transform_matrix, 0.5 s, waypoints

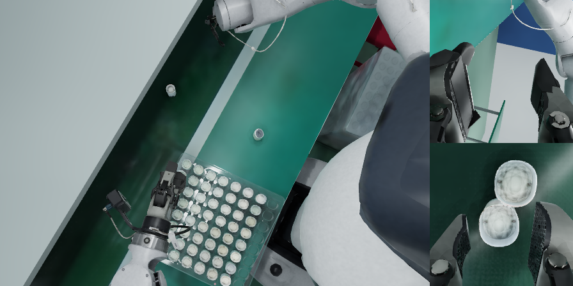R 533 -424 37, 36 -34 -87, -67 -74 1, 43. L 382 86 271, 25 -93 -26, 15 -23 96, 38. Camera 266 103 1011, 9 -16 -98, -88 -48 0
right matrix: 0.648 -0.669 0.364 0.533 -0.577 -0.744 -0.339 -0.424 0.497 0.010 -0.868 0.037; gripper: 0.043
left matrix: 0.955 0.152 0.253 0.382 0.283 -0.225 -0.932 0.086 -0.085 0.962 -0.258 0.271; gripper: 0.038

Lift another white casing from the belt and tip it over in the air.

right matrix: 0.644 -0.669 0.371 0.534 -0.578 -0.743 -0.336 -0.425 0.501 0.002 -0.866 0.038; gripper: 0.000
left matrix: 0.955 0.152 0.255 0.383 0.284 -0.222 -0.933 0.086 -0.086 0.963 -0.255 0.272; gripper: 0.047
